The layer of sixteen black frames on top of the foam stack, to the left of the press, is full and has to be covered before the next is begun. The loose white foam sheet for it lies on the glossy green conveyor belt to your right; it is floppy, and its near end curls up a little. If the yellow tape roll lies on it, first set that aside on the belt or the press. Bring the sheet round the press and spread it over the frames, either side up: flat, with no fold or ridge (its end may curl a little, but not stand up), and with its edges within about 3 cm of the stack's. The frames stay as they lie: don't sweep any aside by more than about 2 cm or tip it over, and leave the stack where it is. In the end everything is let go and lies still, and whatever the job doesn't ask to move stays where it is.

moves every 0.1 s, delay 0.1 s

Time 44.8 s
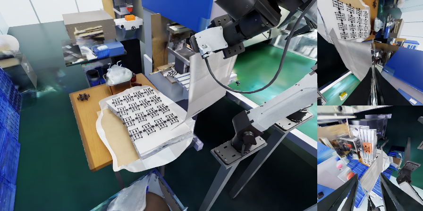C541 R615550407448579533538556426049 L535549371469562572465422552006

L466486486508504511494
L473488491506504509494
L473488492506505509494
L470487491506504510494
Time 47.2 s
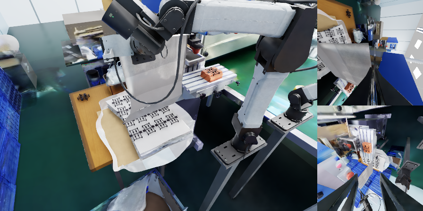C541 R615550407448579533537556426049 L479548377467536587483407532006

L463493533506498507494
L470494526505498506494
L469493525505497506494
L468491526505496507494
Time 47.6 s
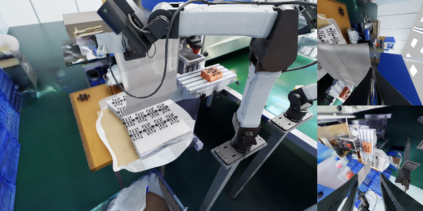C541 R615550407448579533537556426049 L472548386468531590485405528006

L465491533506496507494
L471491527505497507494
L470487527505496508494
L469481528506496509494
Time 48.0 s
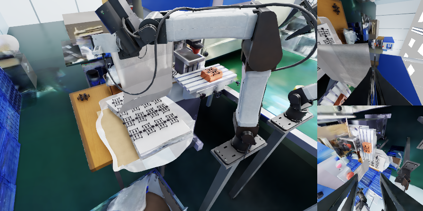C541 R615550407448579533537556426049 L466552396469529591485404525006

L465479535507496510494
L473480527506497509494
L473481527506496509494
L471480528506495509494
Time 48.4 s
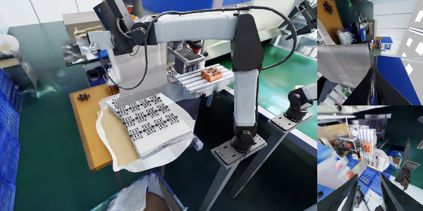C541 R615550407448579533537556426049 L460552406469525592487403522006

L467478535507496510494
L474481528506496509494
L474483528507496508494
L472482529507496508494
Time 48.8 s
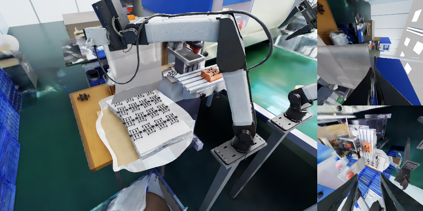C541 R615550407448579533537556426049 L454552415468522592489402519006

L469479533508496509494
L476482528507496508494
L480484524506496507494
L481482519506496507494
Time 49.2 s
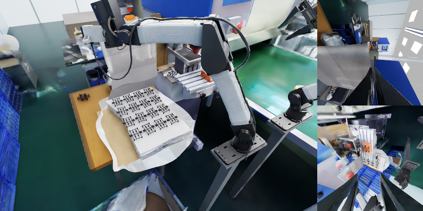C541 R615550407448579533537556426049 L448552425467518593492402516006

L480479518506496508494
L482482516506496507494
L485484514505496506494
L486485512505497505494
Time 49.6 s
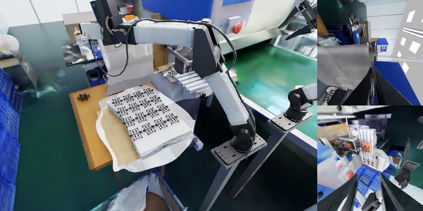C541 R615550407448579533537556426049 L445551430466515593494401514006

L487485510505497505494
L488486509505497505494
L489489509504497504494
L489489510504497504494
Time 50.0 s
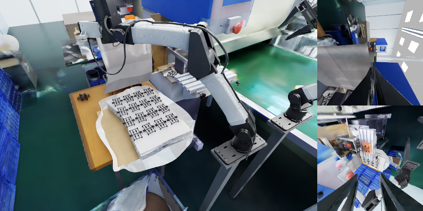C541 R615550407448579533537556426049 L443550433467513593496401513006

L490488507504497504494
L492489504503497503494
L493490502503497503494
L493489502503497503494
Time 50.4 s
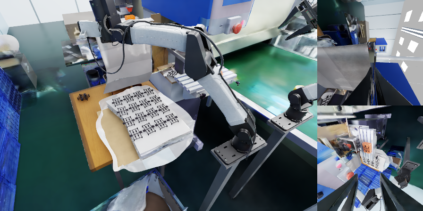C541 R615550407448579533537556426049 L442550434467513593496401512006

L493490502503497503494
L493490502503497503494
L495492501503497503494
L497493501503498503494
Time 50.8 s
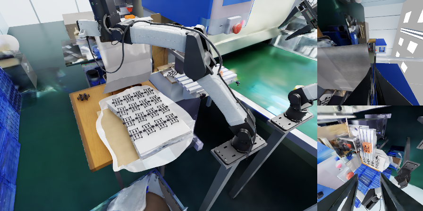C541 R615550407448579533537556426049 L441549434465512593497401511006

L498494501502499503494
L499498500
hold
hold
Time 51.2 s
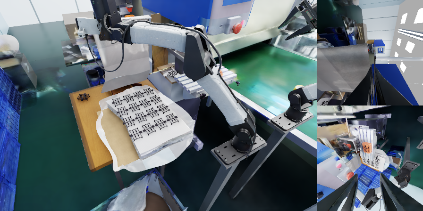C541 R615550407448579533537556426049 L440546435463508593500400509006

L500503500
L500503500
L500504500
L500504500
L500503500
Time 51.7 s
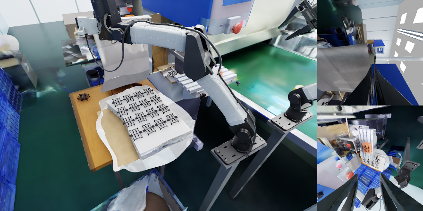C541 R615550407448579533537556426049 L440547435463509593500400509006

hold
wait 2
L502508497
L503514495499500498494
L508521488
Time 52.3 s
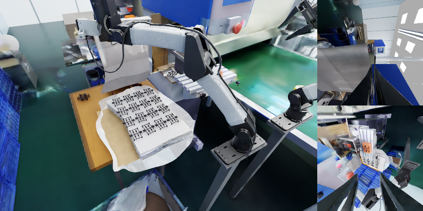C541 R615550407448579533537556426049 L440554435464512592495401511006

L513509480
L519494471502500506494
L522479465504501510494
L517468468505501512494
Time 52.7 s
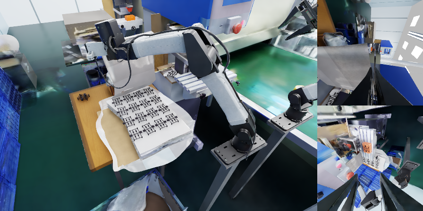C541 R615550407448579533537556426049 L445569430465520591486402515006

L517473468504501512494
L519482470503502511494
L520488473502503509494
L519491471502503508494
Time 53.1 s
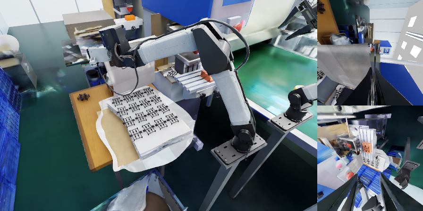C541 R615550407448579533537556426049 L449572420464518591488402515006

L520491469502502509494
L520491470502502509494
L520492469501502509494
L520493469501503509494
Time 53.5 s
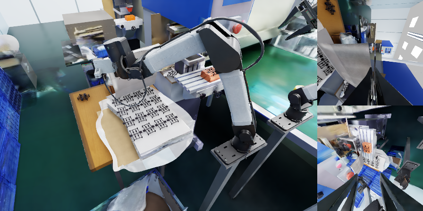C541 R615550407448579533537556426049 L454578412463519591487402515006

L520494472501503508494
L520497471501503508494
L520499471500503508494
L519498473500503507494
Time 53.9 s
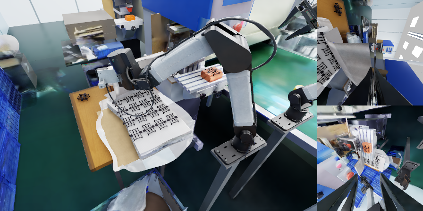C541 R615550407448579533537556426049 L460585402463520591487402517006

L519500472499503507494
L519503472499503507494
L519503474499503507494
L518507474499503506494
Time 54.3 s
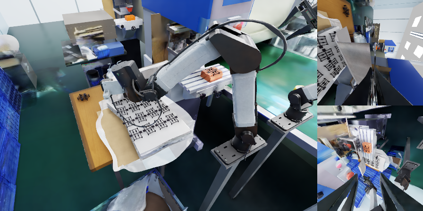C541 R615550407448579533537556426049 L464592393464523590485403519006

L518509475498503506494
L517507477498504506494
L517510477498504506494
L518512476498504505494
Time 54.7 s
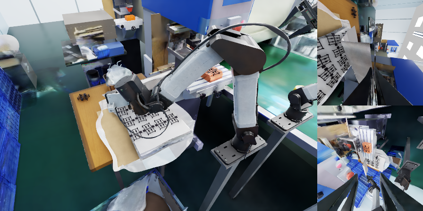C541 R615550407448579533537556426049 L468599386464525590486403522006

L519514478498503503494
L519517477497503502494
L519519476497504502494
L518518478498504502494
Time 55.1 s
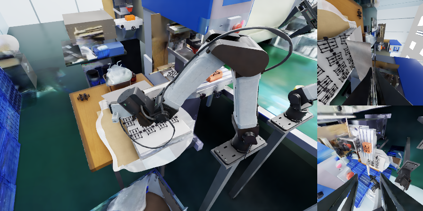C541 R615550407448579533537556426049 L473606378464529589486404525006

L519523478498504501494
L521529478498504499494
L521529480499504498494
L522531479499503498494
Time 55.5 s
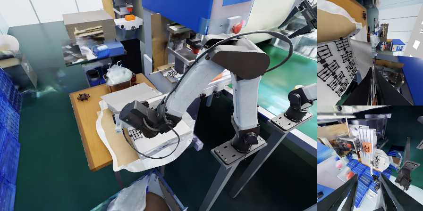C541 R615550407448579533537556426049 L476615371464532587486405529006

L522531479500504499494
L520526481501504500494
L520527481501504500494
L522528481501504500494
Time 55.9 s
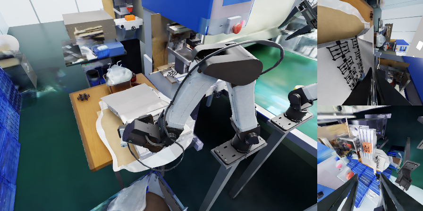C541 R615550407448579533537556426049 L480625363464535586485406532006

L519521486502504500494
L519523486503504500494
L518522487503504500494
L514516490503503500494
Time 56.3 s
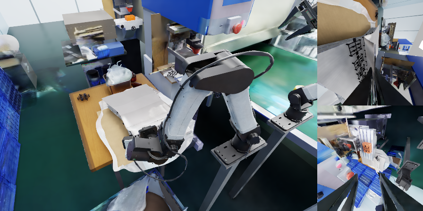C541 R615550407448579533537556426049 L485635358466537586484407533006

L511515492503503501494
L508511495503503502494
L507512494504502501494
L506507496504501500494
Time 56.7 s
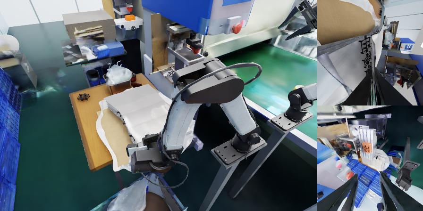C541 R615550407448579533537556426049 L487642355467538586484408535006

L505504497504501501494
L503502498504502501494
L502503498504501501494
L502503498504501501494
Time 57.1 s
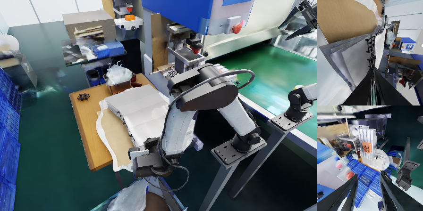C541 R615550407448579533537556426049 L488645354467538586485408535006

L503503499504501501494
L502500499504501501494
L502498497504501501494
L503496495504500501494
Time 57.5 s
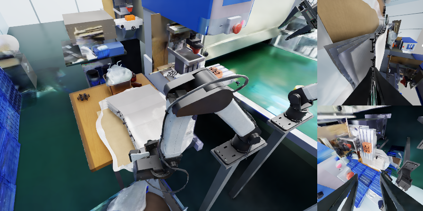C541 R615550407448579533537556426049 L488647354468539586485408535006

L503495495504500501494
L504496497504500500494
L504496499504501499494
L504495500505501499494
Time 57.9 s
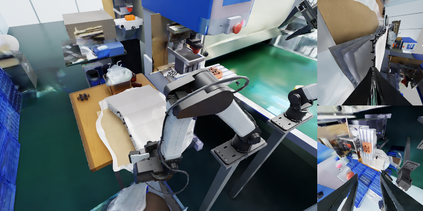C541 R615550407448579533537556426049 L488648353467538586486408536006

L504495500505501499494
L504495500505500499494
L503496501504500499494
L502496501503500499494
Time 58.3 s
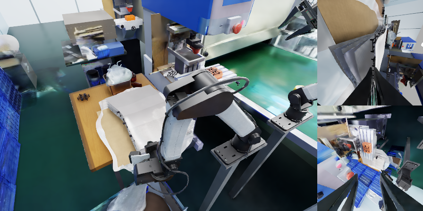C541 R615550407448579533537556426049 L489647353467537587486407534006

L502497501
L501498501
hold
hold
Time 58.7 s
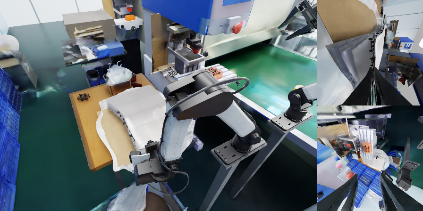C541 R615550407448579533537556426049 L489646353467535588486406532006

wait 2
L500500500500500500514
L500499500500500500511
L502499498500500500515
L503498496500500500506
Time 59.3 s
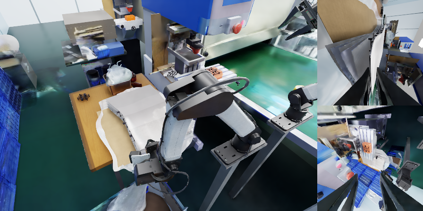C541 R615550407448579533537556426049 L489646353467535588486406532019

L506496489500500500508
L508494484500500501505
L509488480497497500509
L511483481495495499506
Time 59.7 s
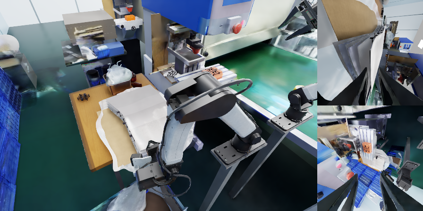C541 R615550407448579533537556426049 L491646348466535587484406531030

L511468483491492497514
L509458483487489496511
L506450485486487493514
L503448487487486490509
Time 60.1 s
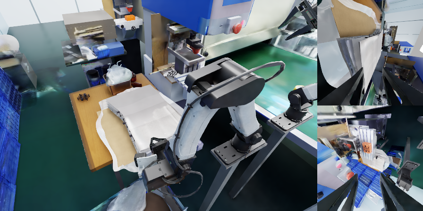C541 R615550407448579533537556426049 L494632344458541581481409537047

L503450491489487487512
L505453494490488485508
L506473496493491486500
L504489496495494489500
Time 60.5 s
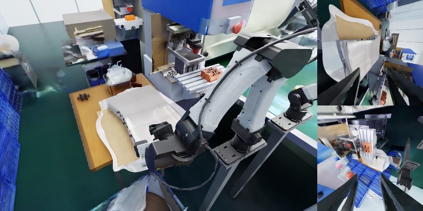C541 R615550407448579533537556426049 L494614342452551572472414542058

L503503497497496491500
L502506498497498493500
L500504498497499496500
L498503497496499498500
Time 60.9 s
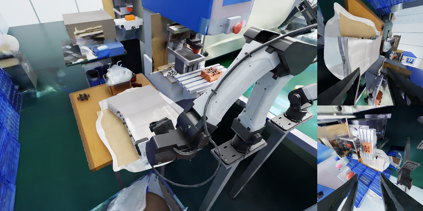C541 R615550407448579533537556426049 L495614342454554571465416541058

L497502498497499499500
L497501498
L498500499
L498499499
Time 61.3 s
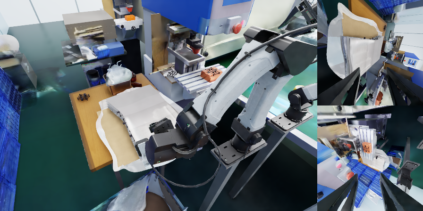C541 R615550407448579533537556426049 L495615341455556569463418542058

hold
hold
hold
hold
hold
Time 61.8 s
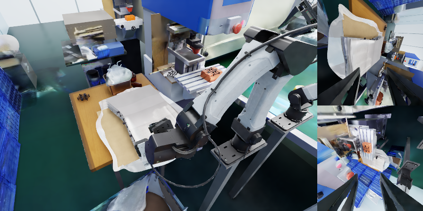C541 R615550407448579533537556426049 L495615341454556569463418543058

hold
hold
hold
hold
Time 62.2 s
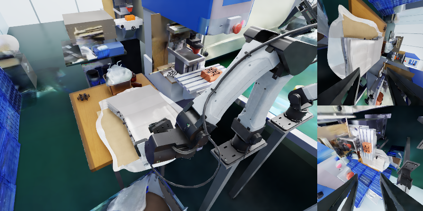C541 R615550407448579533537556426049 L495615341454556569463418543058

hold
hold
hold
hold
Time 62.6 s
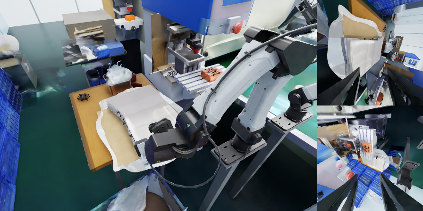C541 R615550407448579533537556426049 L495615341454556569463418543058

hold
hold
hold
hold
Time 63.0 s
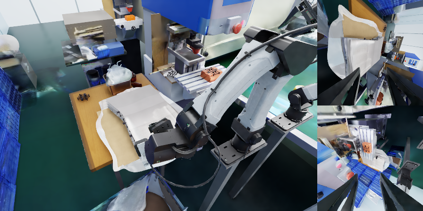C541 R615550407448579533537556426049 L495615341454556569463418543058

done
